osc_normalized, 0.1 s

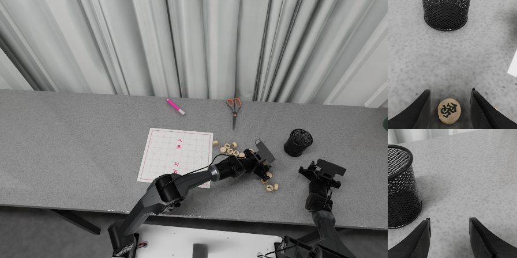R 301 -433 78, 84 -34 -43, -38 -92 0, 38. L 319 -233 44, 40 -69 -60, -86 -51 0, 37. Camera -116 43 905, 56 3 -82, 6 -100 0

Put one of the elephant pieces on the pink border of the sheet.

[0.000, 0.000, 0.000, 0.000, 0.000, 0.000, 0.27, -0.004, -0.001, -0.020, 0.000, 0.000, 0.000, 0.28]
